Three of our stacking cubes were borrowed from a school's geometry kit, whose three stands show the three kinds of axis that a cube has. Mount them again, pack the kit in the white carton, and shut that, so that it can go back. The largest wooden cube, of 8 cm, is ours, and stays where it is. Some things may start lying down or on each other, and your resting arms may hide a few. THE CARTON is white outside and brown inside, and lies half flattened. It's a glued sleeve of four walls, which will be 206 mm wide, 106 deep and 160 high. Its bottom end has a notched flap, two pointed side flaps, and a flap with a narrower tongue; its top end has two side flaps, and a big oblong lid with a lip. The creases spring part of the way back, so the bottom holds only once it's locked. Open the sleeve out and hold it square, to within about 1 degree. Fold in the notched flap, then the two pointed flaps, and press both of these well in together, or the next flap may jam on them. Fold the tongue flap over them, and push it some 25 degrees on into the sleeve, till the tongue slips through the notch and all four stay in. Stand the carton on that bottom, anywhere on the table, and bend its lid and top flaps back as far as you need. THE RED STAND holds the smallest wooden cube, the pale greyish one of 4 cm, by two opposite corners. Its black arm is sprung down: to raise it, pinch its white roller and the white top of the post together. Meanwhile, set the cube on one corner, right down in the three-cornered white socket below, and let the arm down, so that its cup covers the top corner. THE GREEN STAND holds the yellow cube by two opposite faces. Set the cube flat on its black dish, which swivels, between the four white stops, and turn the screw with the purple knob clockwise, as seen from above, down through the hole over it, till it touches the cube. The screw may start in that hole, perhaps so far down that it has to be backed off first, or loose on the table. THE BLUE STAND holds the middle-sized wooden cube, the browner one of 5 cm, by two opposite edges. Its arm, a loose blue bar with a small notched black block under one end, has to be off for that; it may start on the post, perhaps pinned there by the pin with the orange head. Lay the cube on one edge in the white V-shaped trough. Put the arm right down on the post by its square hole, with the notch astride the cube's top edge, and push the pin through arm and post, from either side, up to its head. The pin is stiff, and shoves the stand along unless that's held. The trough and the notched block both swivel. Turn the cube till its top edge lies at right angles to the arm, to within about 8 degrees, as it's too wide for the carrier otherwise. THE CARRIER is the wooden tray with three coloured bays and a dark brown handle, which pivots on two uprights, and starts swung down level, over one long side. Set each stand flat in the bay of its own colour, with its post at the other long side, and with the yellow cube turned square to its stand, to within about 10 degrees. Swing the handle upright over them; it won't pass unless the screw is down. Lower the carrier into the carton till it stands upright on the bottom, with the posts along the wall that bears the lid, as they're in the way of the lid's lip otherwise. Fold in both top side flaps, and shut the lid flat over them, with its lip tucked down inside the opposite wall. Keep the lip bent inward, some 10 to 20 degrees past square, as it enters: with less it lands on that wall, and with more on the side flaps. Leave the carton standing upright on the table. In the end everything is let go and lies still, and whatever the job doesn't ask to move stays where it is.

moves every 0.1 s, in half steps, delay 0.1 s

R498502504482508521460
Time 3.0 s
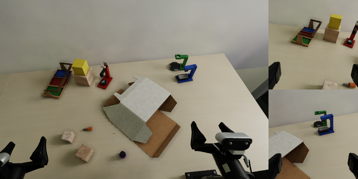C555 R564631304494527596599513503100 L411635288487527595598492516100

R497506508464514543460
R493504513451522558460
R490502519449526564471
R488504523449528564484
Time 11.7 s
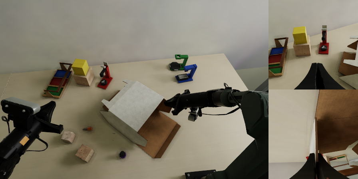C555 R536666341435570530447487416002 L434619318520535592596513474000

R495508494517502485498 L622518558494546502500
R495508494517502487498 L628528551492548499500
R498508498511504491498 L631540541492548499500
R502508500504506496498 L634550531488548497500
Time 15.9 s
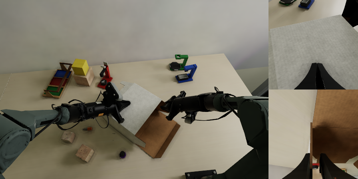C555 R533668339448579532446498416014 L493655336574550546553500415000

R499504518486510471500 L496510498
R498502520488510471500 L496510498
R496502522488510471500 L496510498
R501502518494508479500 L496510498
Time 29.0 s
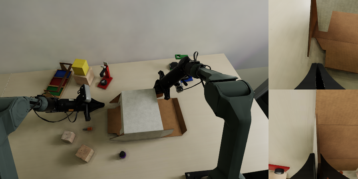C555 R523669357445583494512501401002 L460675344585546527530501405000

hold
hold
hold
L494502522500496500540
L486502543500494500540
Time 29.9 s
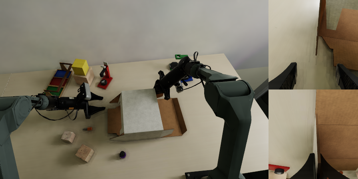C555 R523669357445583494512501401002 L459676348584546528531500405057

L579504514500512500500
L565502513500508500500
L535500513
L509500515
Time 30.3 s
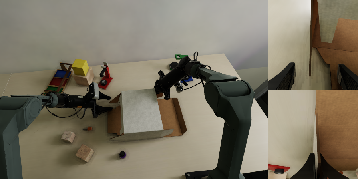C555 R523669357445583494512501401002 L470677348587545521523500403059

L513500489502498502500
L525500464502500502500
L535502445502504500500
L556496448504508500500
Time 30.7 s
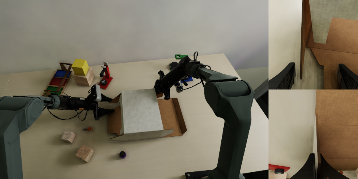C555 R523669357445583494512501401002 L472678344586546520523498403059

L570492460504508500500
L579490464504508500500
L558490475502506500500
R494500500 L542488477502506498500
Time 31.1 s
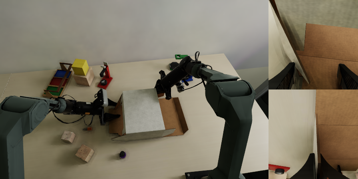C555 R524669358445583495512502401002 L481679339586547519522499402060

R492500497 L528488482502506498500
R492500497 L521488486504506498500
R492500499 L491486481504506498500
R492500497 L460486477504504498500
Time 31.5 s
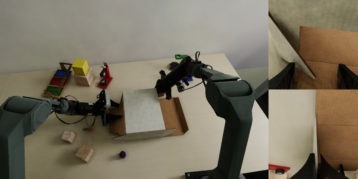C555 R524669358445583495512502401002 L481679338586547519522499403060

R496500500 L436486477502502498500
R504502502 L445486483
R508502503 L440488475502498504500
R508502503 L435490465501496510500
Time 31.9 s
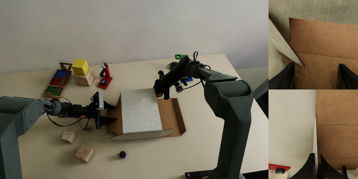C555 R522669358444583495511501401002 L473678334586547518521499402060

R506502502 L428492454499498514500
R506502500 L443498441498500520500
R506502500 L460504428498500524500
R504502502 L474506426498500526500
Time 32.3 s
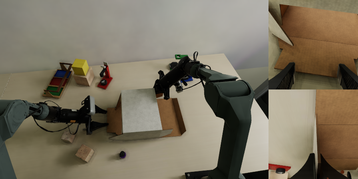C555 R522669358444583495510501401002 L465676324582554518522499402060

L484506451499500518500
L493504459499500516500
L499504464499500514500
L501504462499500514500
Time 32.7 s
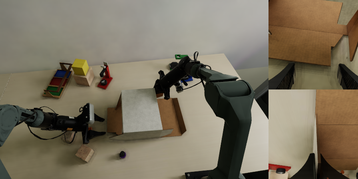C555 R523669358444583495511501401002 L464676315577561515520499402060

L501504468499500512500
L500502476501498510500
L499502484501498508500
L497502488501498508500
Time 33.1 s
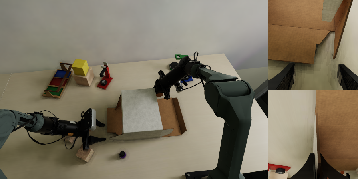C555 R523669358444583495511502401002 L465676309575565514518500402060

L497502488499498508500
L497502488499498508500
L497502488500496506500
L495502492500496506500
